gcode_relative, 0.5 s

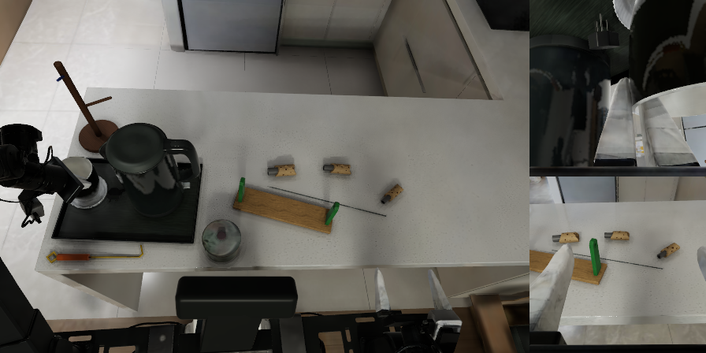R 134 -335 237, 100 1 -5, 1 -100 0, 97. L 388 365 107, 35 -32 -88, 70 72 2, 6. Camera -5 -3 871, 48 -9 -87, -2 -100 9

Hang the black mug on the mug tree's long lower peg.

T2 G91 G1 X31.1 Y-11.9 Z18.4 A8.3 B-7.3 C-13.3 S0.0
